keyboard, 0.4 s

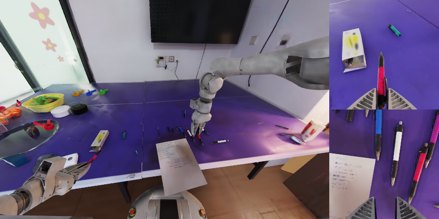R 200 504 506, -2 100 4, 93 0 37, 27. L -379 533 310, 8 62 78, 97 13 -20, 13. Base. Camera 610, 0 55 84, 100 -1 0

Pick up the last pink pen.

R> d30 f8 w7 e9 L> a21 f9 s11 k2 q7 l4 x13
